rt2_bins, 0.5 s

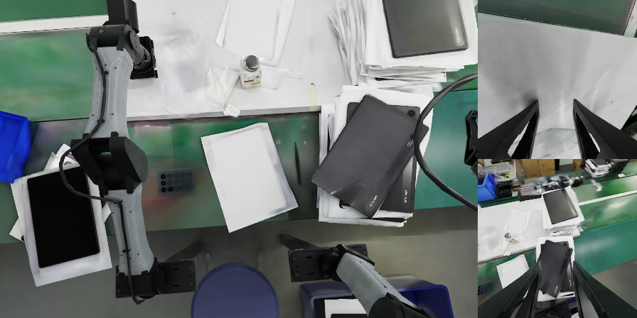R 232 -330 440, 72 -21 -66, -28 -96 0, 46. L 587 220 54, 35 1 -94, 94 2 35, 50. Camera 145 1 766, 20 -2 -98, -8 -100 0

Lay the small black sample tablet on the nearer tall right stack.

0 128 128 128 128 128 128 137 127 141 137 128 128 128 125
